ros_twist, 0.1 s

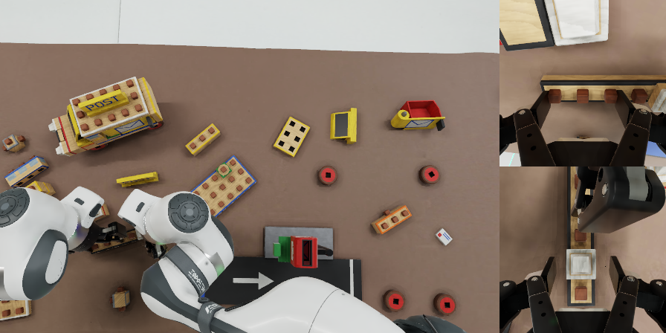R 413 262 32, -13 48 -87, 96 28 1, 61. L 381 357 25, -24 -7 -97, 29 -96 0, 77. Camera 450 10 878, 15 -2 -99, 0 -100 2

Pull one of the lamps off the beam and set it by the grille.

right_twist: {linear: {x: 0.000, y: 0.000, z: 0.000}, angular: {x: 0.00, y: 0.00, z: -0.03}}
right_gripper: {position: 0.021}
left_twist: {linear: {x: 0.000, y: 0.000, z: 0.000}, angular: {x: 0.00, y: 0.00, z: 0.00}}
left_gripper: {position: 0.037}
